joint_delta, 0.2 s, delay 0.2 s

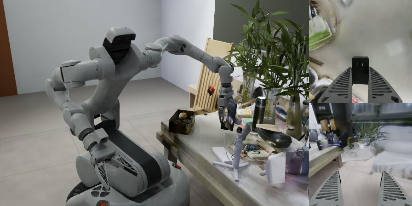R joints -126 9 8 -163 2 -18 10, 336 -267 174, 93 -2 -38, -2 -100 0, 119. L joints 155 59 -81 -102 1 -1 -63, 164 660 74, 5 7 -100, -96 -29 -7, 46. Base. Camera 1150 -855 846, -69 64 -34, 68 73 0

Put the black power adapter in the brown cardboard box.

L506450460443484513462495 B500500500
